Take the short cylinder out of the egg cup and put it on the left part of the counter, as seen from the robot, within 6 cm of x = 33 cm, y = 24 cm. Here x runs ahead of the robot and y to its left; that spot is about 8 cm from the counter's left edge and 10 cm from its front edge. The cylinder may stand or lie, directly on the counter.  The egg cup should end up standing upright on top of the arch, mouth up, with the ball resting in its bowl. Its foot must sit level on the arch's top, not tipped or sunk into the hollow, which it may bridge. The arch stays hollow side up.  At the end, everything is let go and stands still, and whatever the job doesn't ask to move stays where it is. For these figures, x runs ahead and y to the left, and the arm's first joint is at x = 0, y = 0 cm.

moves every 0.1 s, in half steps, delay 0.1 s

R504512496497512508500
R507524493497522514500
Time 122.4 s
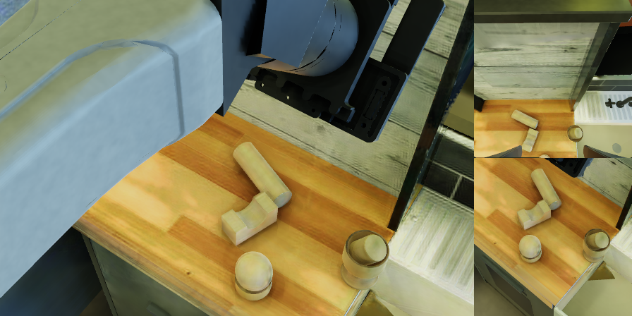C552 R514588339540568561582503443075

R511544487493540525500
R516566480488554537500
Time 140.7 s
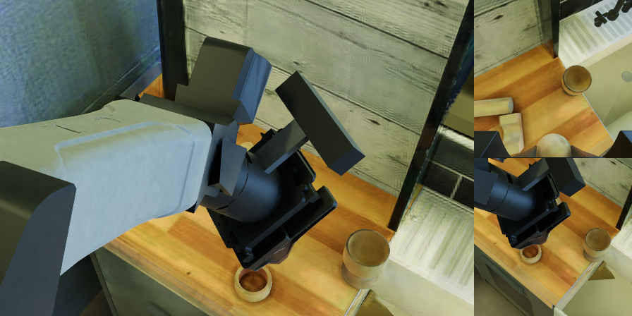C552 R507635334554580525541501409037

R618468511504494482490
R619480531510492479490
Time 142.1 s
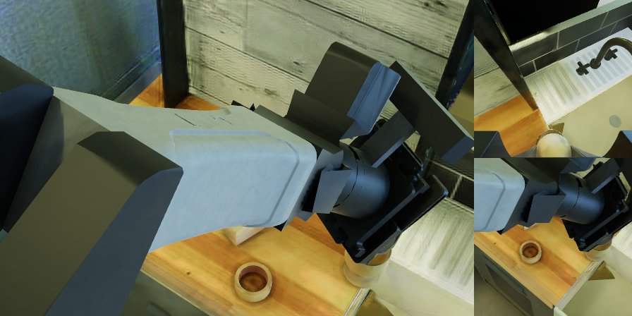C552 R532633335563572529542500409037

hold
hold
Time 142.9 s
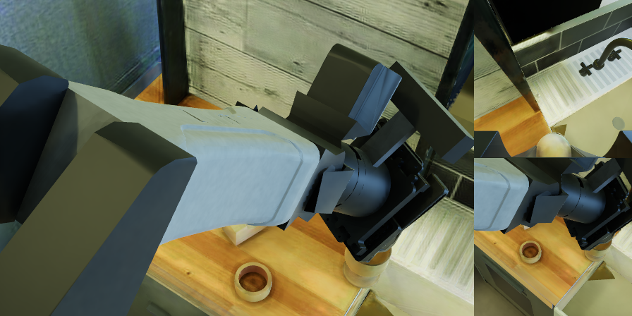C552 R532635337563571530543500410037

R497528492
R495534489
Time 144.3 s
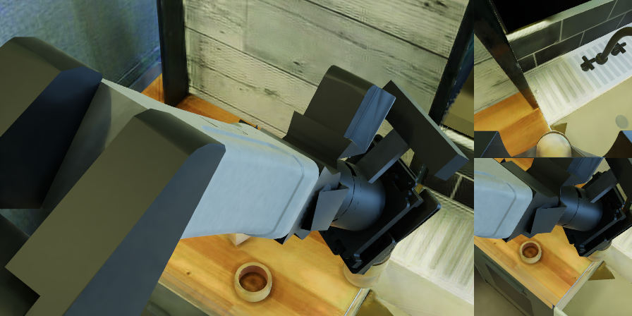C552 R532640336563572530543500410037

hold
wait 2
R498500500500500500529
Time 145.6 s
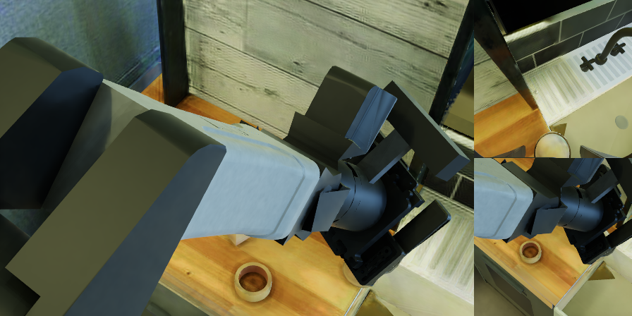C552 R532640336563572530542500409066

R508522503
R504528500
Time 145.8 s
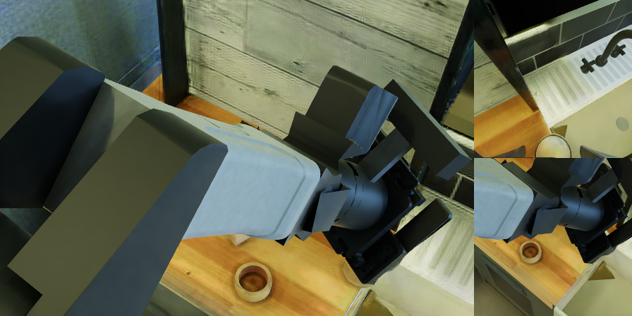C552 R533640336564571530542501409066

R502530498
R500526498
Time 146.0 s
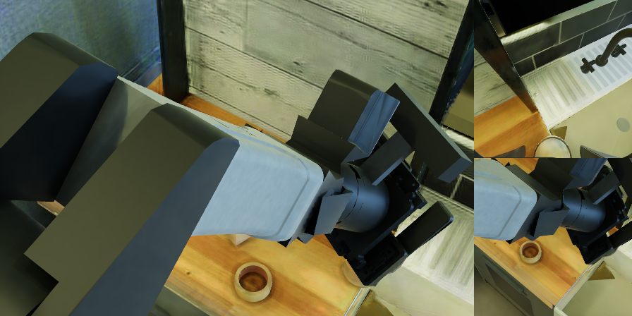C552 R533641336564571530542500409066

R500520500
R500516500
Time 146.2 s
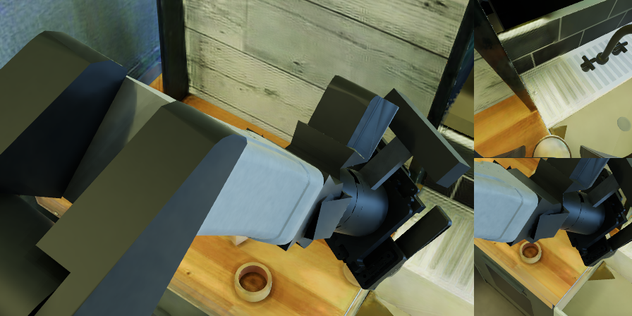C552 R533642336564571530542500409066

R500512502
R498514500
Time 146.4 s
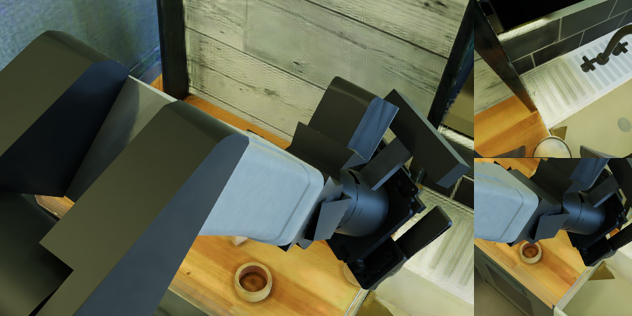C552 R534642336564571530542501409066

R498514500
R498514498
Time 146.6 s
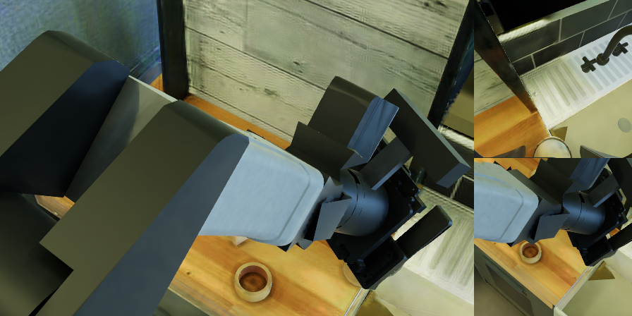C552 R534642336564571530542501409066

R496512498
R498506500
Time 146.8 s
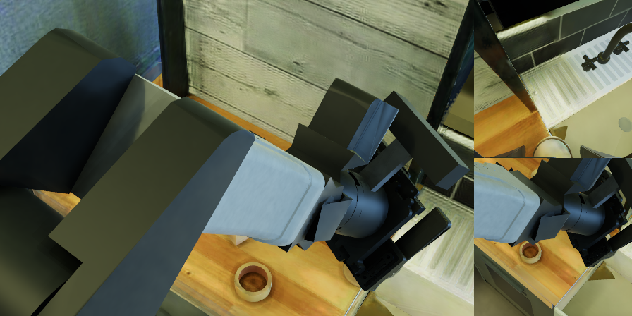C552 R533643336563571530542500409066

hold
hold
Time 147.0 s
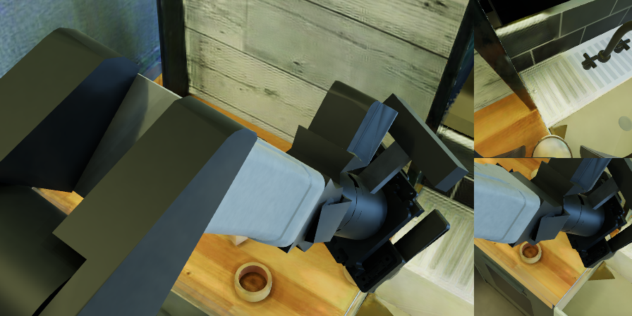C552 R533644336563572530542500409066

hold
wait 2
R500500500500500500471
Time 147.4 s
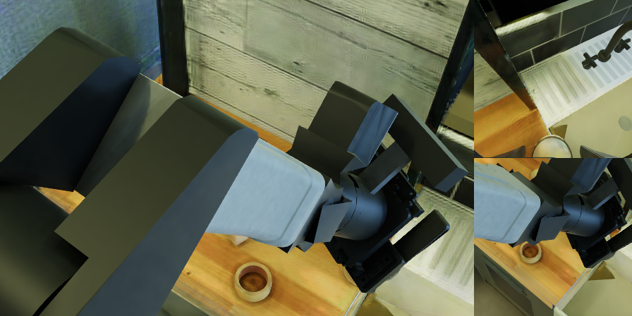C552 R533644336563572530542500409066

R500500500500500500471
R500500500500500500484
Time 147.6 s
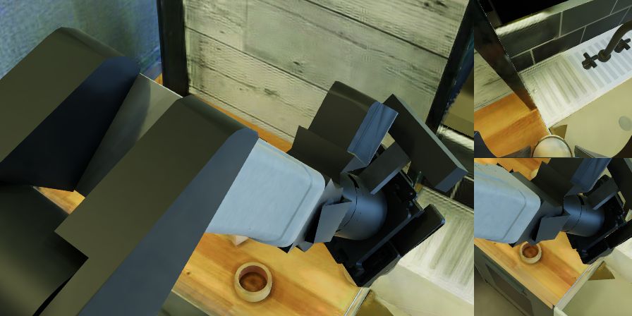C552 R533644336563572530542500409049

R500500500500500500493
R500500500500500500493
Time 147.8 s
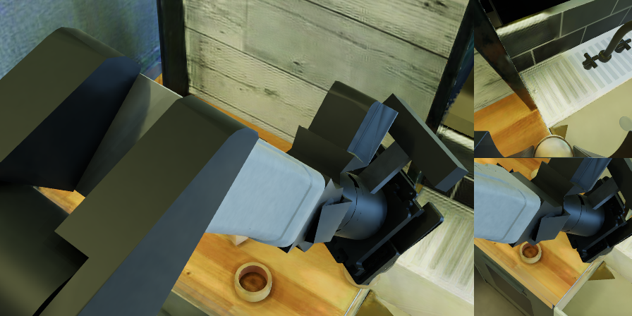C552 R533644336563572530543500410045

R500500500498502500493
R502484500
R504468502
R502440502
R502414502
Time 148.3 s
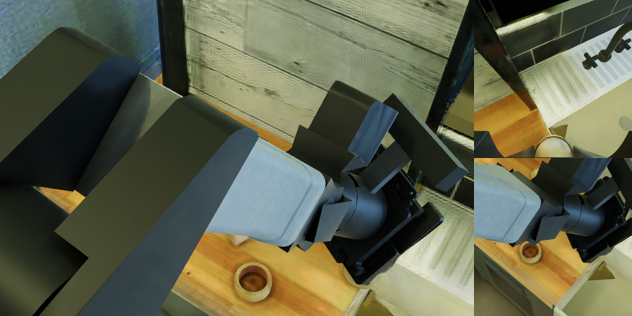C552 R533644336562572529543500410045

R470404519
R438406534
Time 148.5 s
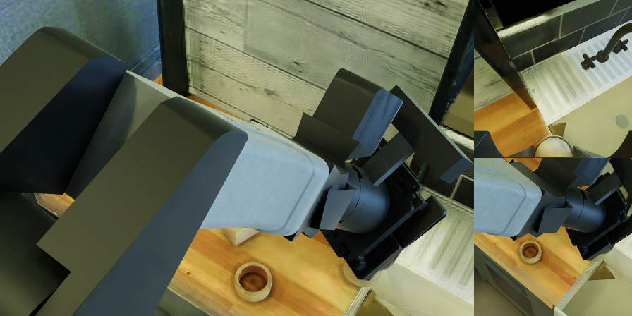C552 R533640336562573528543499410045

R400434548
R376460551
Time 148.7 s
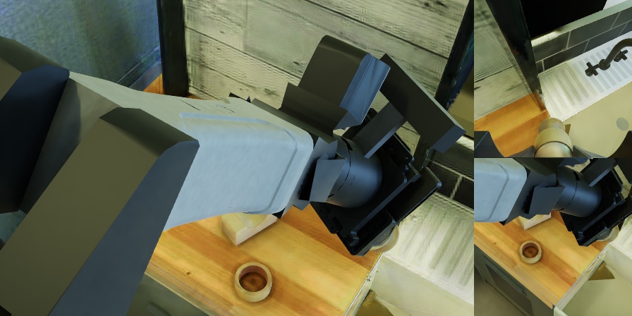C552 R528634340562572531545500411045

R380476546500512500490
R391480541502516498490
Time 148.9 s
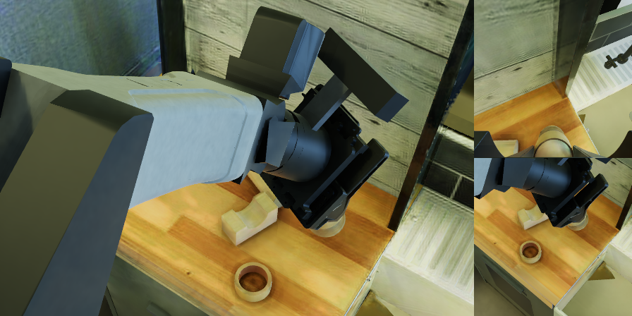C552 R517633346560573533549499413045

R424488530502520498490
R450500521502520498490
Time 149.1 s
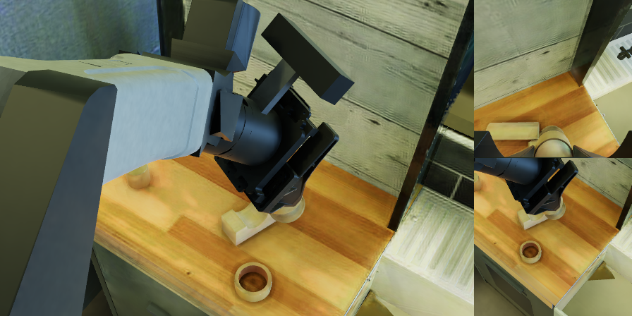C552 R507632350560573534550500413044

R479500506500518496490
R496494496500516496490
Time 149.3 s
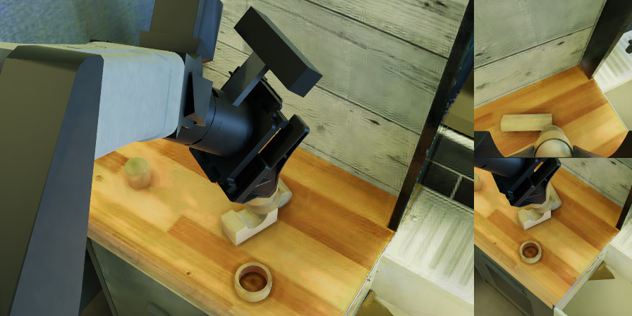C552 R502634352560573533548500412044

R504484496502514496490
R504482500502510496490
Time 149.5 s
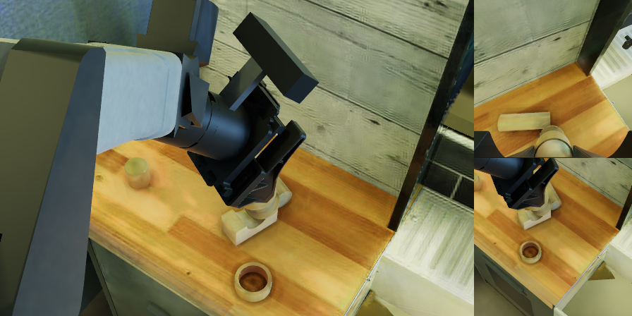C552 R502635352561573531546500411044

R502482500500508496490
R502482500500506496490
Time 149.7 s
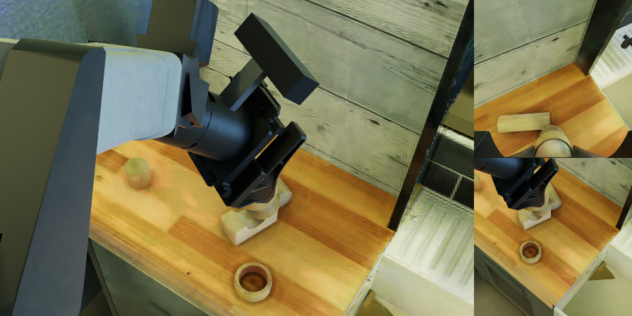C552 R502634352561573530545500410044

R502484502500506496490
R500488502
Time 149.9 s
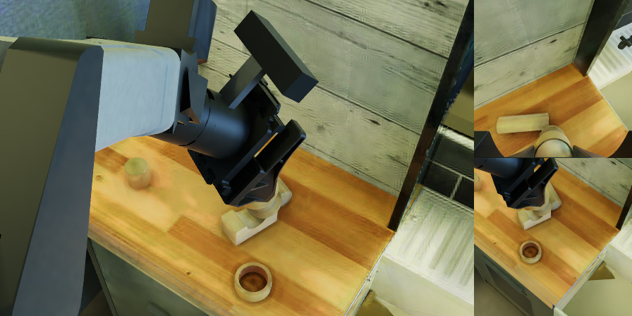C552 R502634352563572529543499410044

R500492500
hold
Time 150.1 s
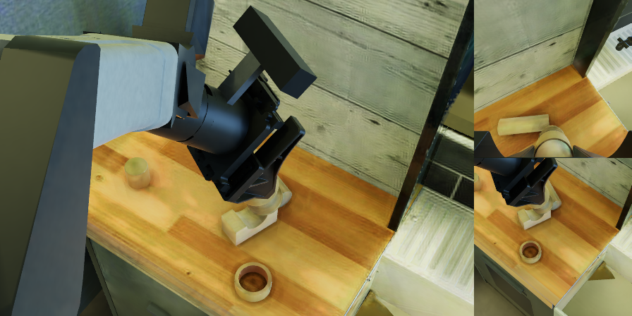C552 R502633352564572529542499409044

hold
hold
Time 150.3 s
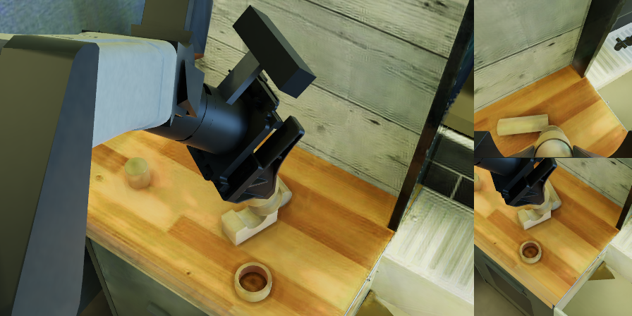C552 R502633352564572528542499409044

hold
hold
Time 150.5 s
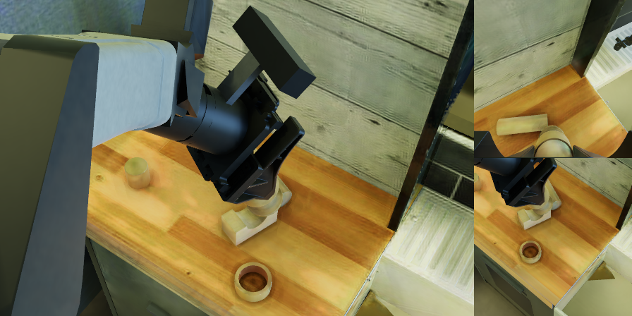C552 R502633352564572528542498409044

R500498502499498508490
R500500502497498514490
R498500502489498525490
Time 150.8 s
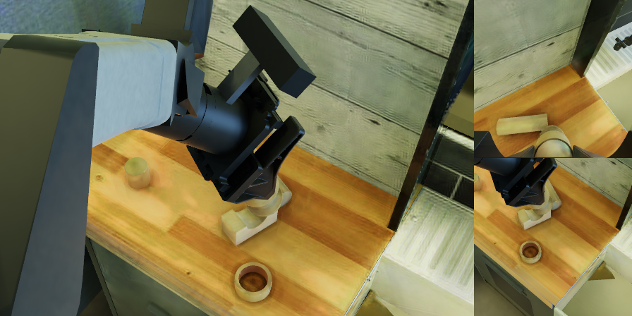C552 R502632352564572528542498409044

R496506500484498537490
R495514493479498542490
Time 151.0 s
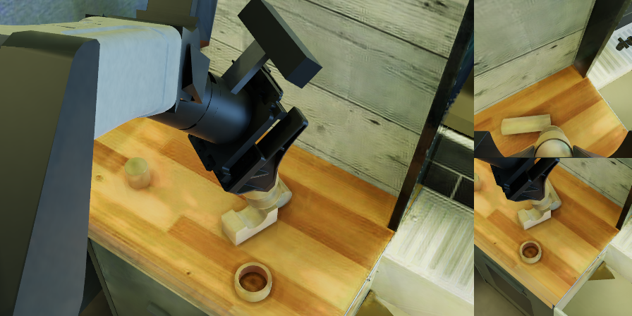C552 R503630353561575528542500409044

R488522485477496546490
R480526478477494542490
